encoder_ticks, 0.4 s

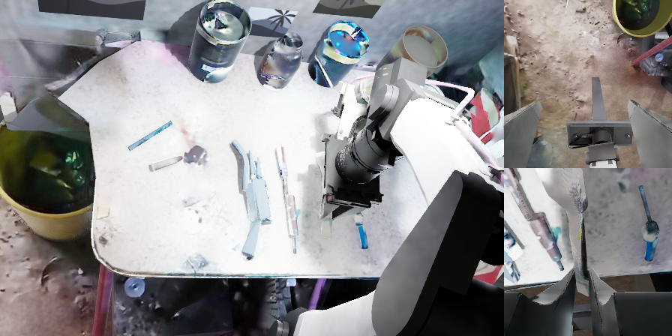R joints -24 90 55 -52 1 -12, 208 -333 55, 4 -3 -100, -20 -98 3, 13. L joints 10 86 110 -87 4 9, 277 272 315, 46 1 -89, 0 -100 -1, 87. Camera -3 7 711, 37 -31 -88, -12 -95 28
1777,3071,2672,1453,2058,1912,13,2162,3029,3305,1056,2098,2154,87

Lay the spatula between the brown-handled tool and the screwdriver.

1726,3088,2640,1510,2028,1772,0,2162,3029,3305,1056,2098,2154,87
